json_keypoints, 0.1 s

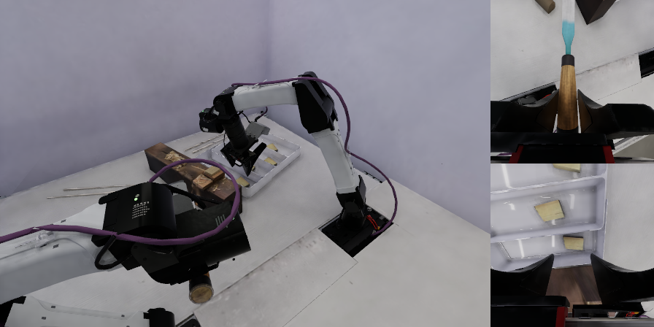R 344 -141 80, 3 -38 -93, -99 -13 2, 73. L 44 173 183, 58 -35 -73, -32 -93 19, 33. Camera -251 274 633, 65 -47 -60, -59 -81 0
{"right": {"points": [340.2, -95.5, 190.9, 390.0, -134.4, 78.9, 298.3, -146.8, 80.7]}, "left": {"points": [-25.7, 215.4, 270.9, 35.8, 148.5, 188.2, 52.7, 197.7, 177.9]}}

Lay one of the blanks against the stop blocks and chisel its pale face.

{"right": {"points": [340.0, -94.2, 167.0, 394.0, -130.2, 55.8, 302.1, -144.2, 54.6]}, "left": {"points": [-25.7, 215.2, 271.0, 41.1, 163.8, 185.0, 47.4, 182.4, 181.1]}}
